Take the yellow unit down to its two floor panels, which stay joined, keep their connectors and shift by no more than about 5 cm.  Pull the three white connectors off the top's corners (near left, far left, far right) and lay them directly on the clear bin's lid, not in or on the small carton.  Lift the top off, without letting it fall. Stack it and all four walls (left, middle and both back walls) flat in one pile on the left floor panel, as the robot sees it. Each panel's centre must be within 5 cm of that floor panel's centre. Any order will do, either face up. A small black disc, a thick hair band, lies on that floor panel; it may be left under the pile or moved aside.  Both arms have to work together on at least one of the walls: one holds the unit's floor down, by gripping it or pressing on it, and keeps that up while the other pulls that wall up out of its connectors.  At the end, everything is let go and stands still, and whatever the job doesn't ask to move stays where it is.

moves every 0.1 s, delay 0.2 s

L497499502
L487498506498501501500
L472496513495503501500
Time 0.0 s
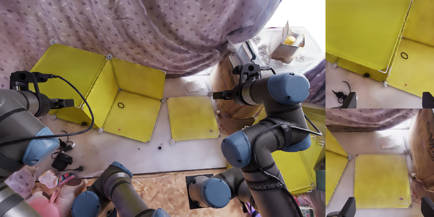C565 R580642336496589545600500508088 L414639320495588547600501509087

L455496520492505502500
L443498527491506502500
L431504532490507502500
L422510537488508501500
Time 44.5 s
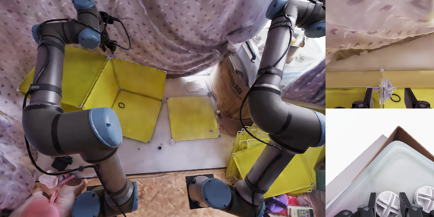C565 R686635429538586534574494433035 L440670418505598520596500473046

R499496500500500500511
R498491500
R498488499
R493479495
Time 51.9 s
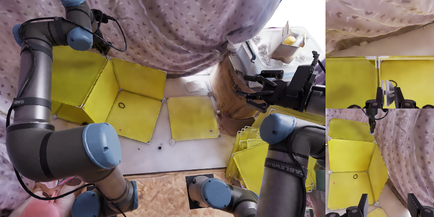C565 R577608327434551555550474583057 L439656401505598520596500473019

hold
hold
L510500500499501498490
L541496497499504493490
L584490492499509486490
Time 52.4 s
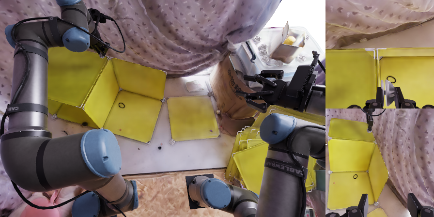C565 R577608327434551555550474583057 L439653397506598520596500473019

L625483480498513479490
L654472465496516474490
L605479472496511482490
L611473460495512481490
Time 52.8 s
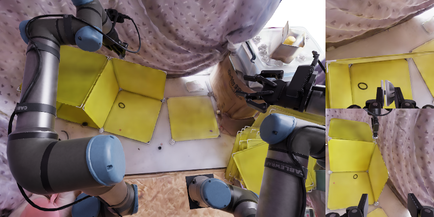C565 R577608327434551555550474583057 L471649392526595516591481462019

L626464442492513477490
L612468448493511480490
L603462441492511480490
L604456428490512480490
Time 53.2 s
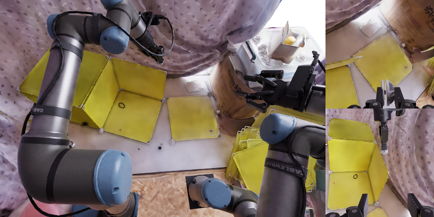C565 R577608327434551555550474583057 L517639375553585502574455451019

L591460436491511482490
L573462439490509485490
L566462439490508486490
L574456427488509484490
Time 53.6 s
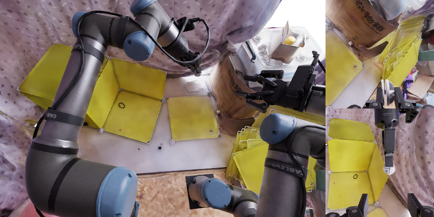C565 R577608327434551555550474583057 L550625353570570485555434449019

L543470454493506490490
L518486480497503495490
L505496495
hold
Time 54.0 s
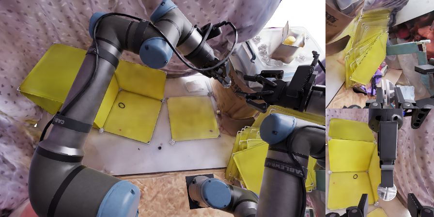C565 R577608327434551555550474583057 L570612332578556471539421453019

hold
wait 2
R497504503
R493507506
R491510509
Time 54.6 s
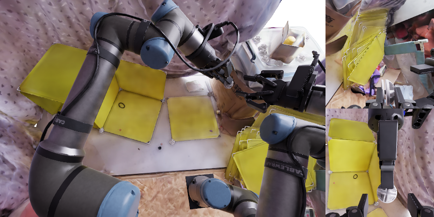C565 R577608327434551555550474583057 L571612332578555470538421453019

R491509508
R491509509
R490508509
R490508509
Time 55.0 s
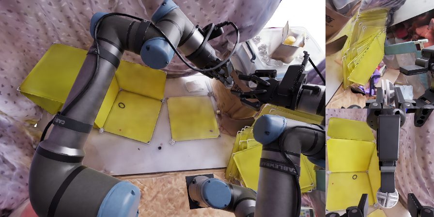C565 R574611330434551555549474583057 L571612332578555470538421453019

R492507507500500500488
R494505505500500500488
R498502503500500500460
R499501501499500500460 L500500501
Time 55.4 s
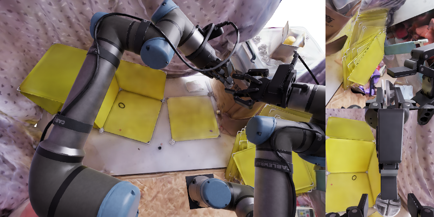C565 R570613333434551555549474583051 L571612332578555470538421453019

R501500500499500500460 L500500501
R500500500500500500466 L500499500
R500500501500500500466 L500499501500500500517
R500500501500500500466 L499499501500500500517
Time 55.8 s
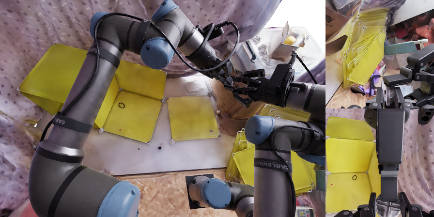C565 R570614333434551555549475583035 L571612332578555470538420453019

R500499500 L498497501500500500527
R500497500 L497496502500500500520
R500490500 L492485504500500500510
R501485501 L487477506
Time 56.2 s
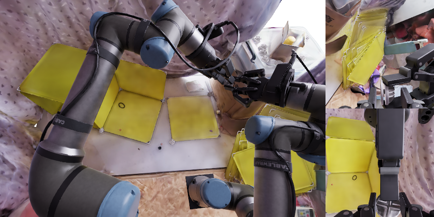C565 R570614333434551555549475583035 L571611332578555470538420453041

R501480501 L482469508
R500479501 L481468509
R500482500 L484474508
R500488500 L489482506
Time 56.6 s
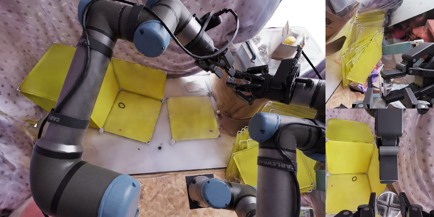C565 R570608333434551555549475583035 L566602333578555470538420453046

R501495500 L495493504
R501498500 L498498503
R501500501 L499502502
R500499501 L499501501
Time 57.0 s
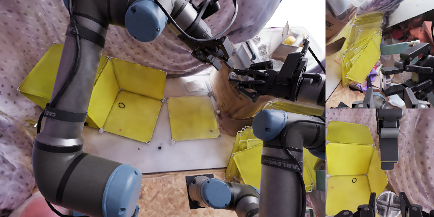C565 R570604333434551555549475583035 L562596335578555470538420453046

L499501501
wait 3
L496503504500499500500
L487507514499497500500
L472514527498495500500
L456519540497492499500
L439527550496489499500
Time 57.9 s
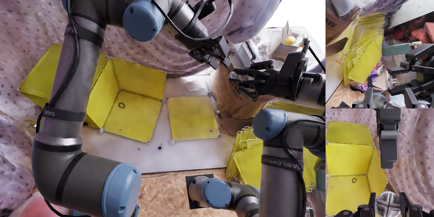C565 R570604333434551555549475583035 L559598338579555472539420454046

L423533556496486498500
L408536557496485497500
L394540555495483496500
L382543550495481495500
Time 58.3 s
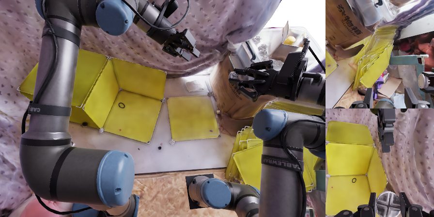C565 R570604333434551555549475583035 L536608356583553480544418464046

L372546541495479494500
L365546529496477493500
L362547516496476492500
L362547502497476491500
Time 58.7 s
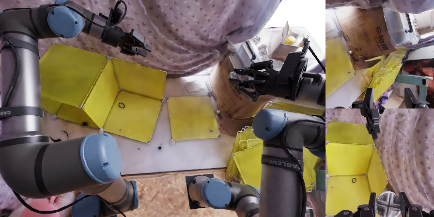C565 R570604333434551555549475583035 L492624374589546498545413481046

L365546490498475490500
L371543478500475490500
L380541467501475491500
L392538459502475491500
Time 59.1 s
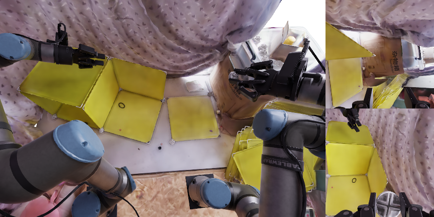C565 R570604333434551555549475583035 L442642375590536525538408498046

L404535454502476492500
L416531452503477492500
L428527453503479493500
L441523455503481494500
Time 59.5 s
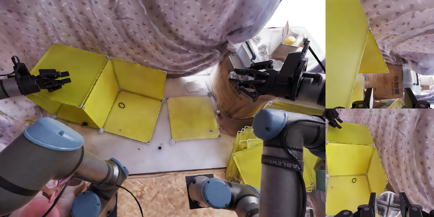C565 R570604333434551555549475583035 L403656360581526553527404506046

L454519460503483495500
L465515466503486496500
L475511475502490497500
L485506485501494499500
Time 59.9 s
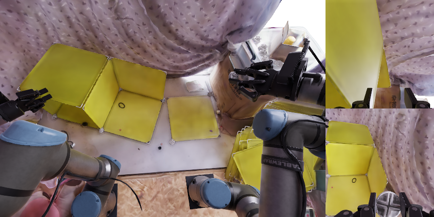C565 R570604333434551555549475583035 L382664344568518571518402507046

L495503494
hold
hold
hold
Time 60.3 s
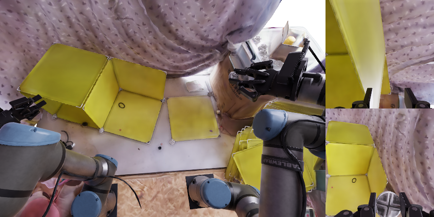C565 R570604333434551555549475583035 L377666339563515576515401507046

hold
L497505502502496497500
L488520506507485491500
L479535507509474486500
L479536504507475488500
L488520501503486494500
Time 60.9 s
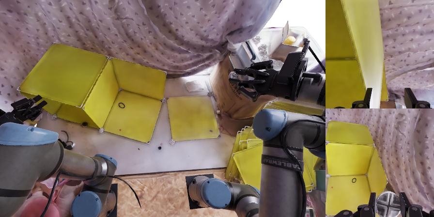C565 R570604333434551555549475583035 L375670341555508583508400504046

L496506500501496498500
hold
hold
hold
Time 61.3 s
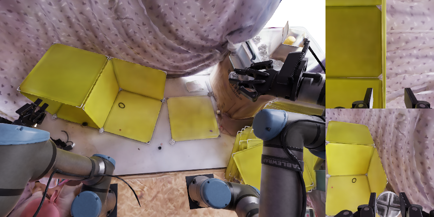C565 R570604333434551555549475583035 L370677341540500592500400500046

hold
R503499505499502500490
R513496519497507499490
R528491539493514498490
R545487560490521497490
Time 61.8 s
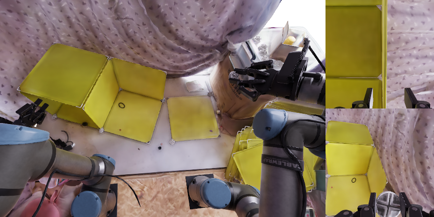C565 R571604334435552556551475583035 L370677341540500592500400500046

R560484576488528497490
R573483587488534497490
R583483594489538498490
R591485596491541499490
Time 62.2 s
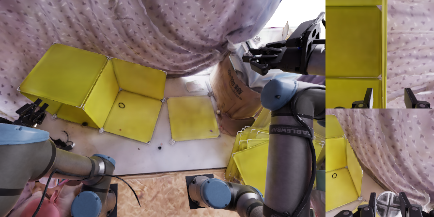C565 R588599357454561564571482568035 L370677341540500592500400500046

R596487593494543500490
R596490586496543500490
R592493576499540500490
R583496564501536500490
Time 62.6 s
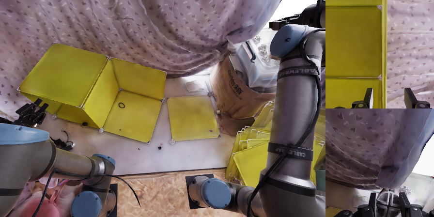C565 R621593391491569572596487525035 L370677341540500592500400500046

R570498550503531500490
R554499536503524501490
R534500521502515501490
R516500508501506500490
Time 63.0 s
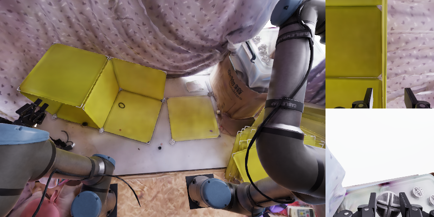C565 R650592413523568570597487481035 L370677341540500592500400500046

R504501501
hold
hold
hold
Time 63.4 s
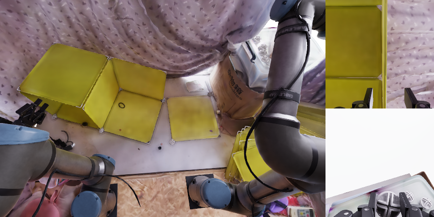C565 R656592417529567569595487473035 L370677341540500592500400500046

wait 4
R502504502499502502490
R507515509497507506490
R514532517494513512490
R521549524492519516490
R525561525490524519490
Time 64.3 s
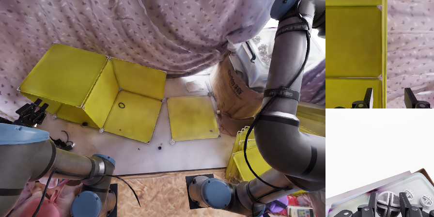C565 R657595418529570566594491468035 L370677341540500592500400500046

R526567523489527519490
R525568519489527517490
R522563513490525514490
R517553508492521511490
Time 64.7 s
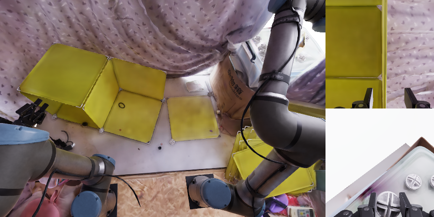C565 R666616427528583548581506442035 L370677341540500592500400500046

R511535504494514507490
R505517502497506503490
R501505501
R500502501
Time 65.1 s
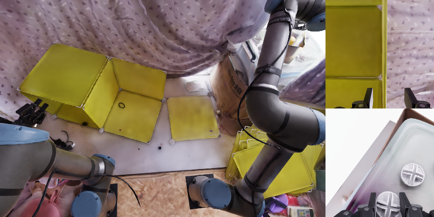C565 R672632429527590533564509424035 L370677341540500592500400500046

hold
hold
R500502500
R500502500
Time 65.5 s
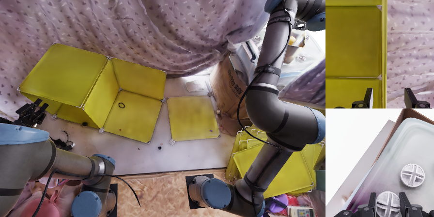C565 R672633429527591533564509423035 L370677341540500592500400500046

R500502500
hold
hold
R500503500
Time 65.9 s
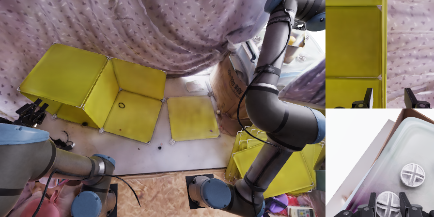C565 R672633429527591532564508423035 L370677341540500592500400500046

R500505500
R500505500
R500502500
R500500500500500500514
R500499500500500500513
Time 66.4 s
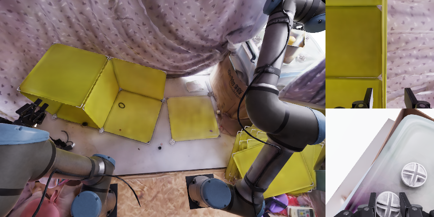C565 R672635430527591532564508423035 L370677341540500592500400500046

R500497500500500500515
R500499500500500500511
R499494499
R499489499
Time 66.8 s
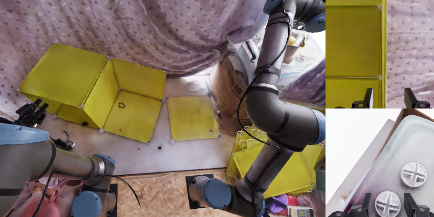C565 R672634429527591532564508423049 L370677341540500592500400500046

R495477495
R492474492
R487465488502494496500
R484459487505489493500
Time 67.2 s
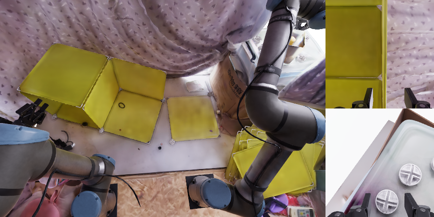C565 R671629428527591532564508423049 L370677341540500592500400500046

R483459487506484489500
R484462489507483488500
R485467491507482487500
R485467490507482488500
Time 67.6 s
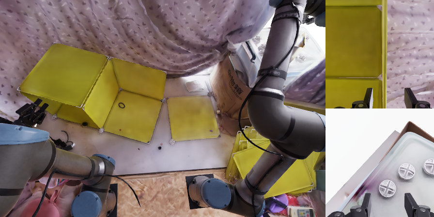C565 R666615424530586541574506433049 L370677341540500592500400500046

R485466490507482488500
R485466489507481488500
R479461483506482489500
R475456476505483490500
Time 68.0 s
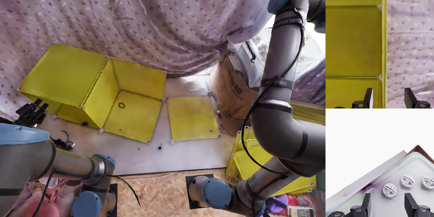C565 R661603420532577556588498452049 L370677341540500592500400500046

R470454466501487494500
R469457461499491497500
R466460457496496502500
R466461455496498503500
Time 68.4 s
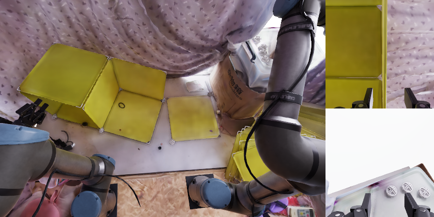C565 R652588411528571565595490470049 L370677341540500592500400500046

R467462454495499504500
R467463454495500504500
R468463455494500504500
R469465457495501504500
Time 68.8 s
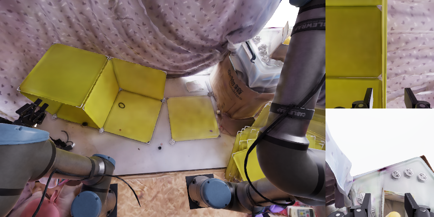C565 R640574394524576561596491473049 L370677341540500592500400500046

R476472466496500503500
R482481476497500503500
R491490488
R495497496
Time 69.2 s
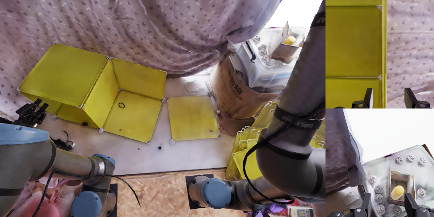C565 R630563380521580556596494473049 L370677341540500592500400500046

hold
hold
hold
L503501505
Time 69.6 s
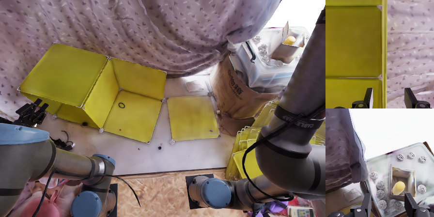C565 R629561378519581555596495474049 L370677341540500592500400500046

L505502510
L507502515
L507502515
L506502512
L506501512500500500493
L506501513500500500493
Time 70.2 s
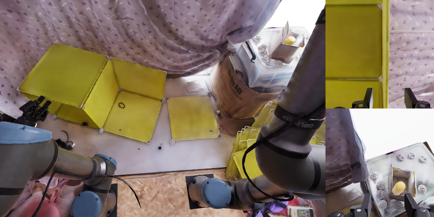C565 R629561378519581555596495474049 L372678346540500592500400500046

L507501515500501500493
L506501512500501500487
L504500510500500500488
L502499505500500500471
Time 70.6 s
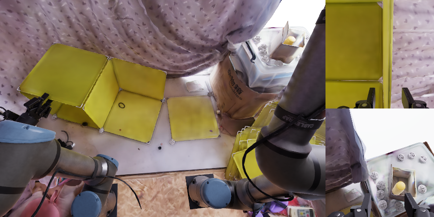C565 R629561378519581555596495474049 L375678351540500591500400500039

L501499502500500500483
L501499500500500500473
L501499500500500500488
L501499500500500500490
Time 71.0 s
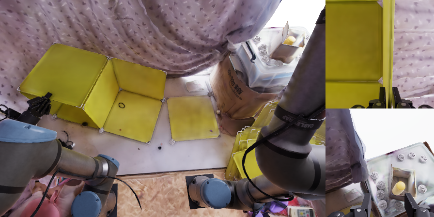C565 R629561378519581555596495474049 L375678352541500591500400500011

L501499500500500500495
L501497500500500501495
L501495500500500501495
L501489500
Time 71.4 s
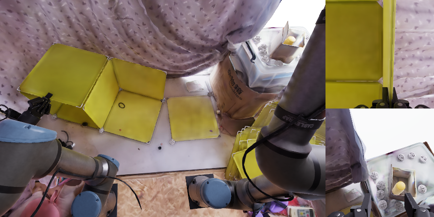C565 R629561378519581555596495474049 L375678352540500592499400500005

L500485500
L500475501
L500468501
L490458494498498493495
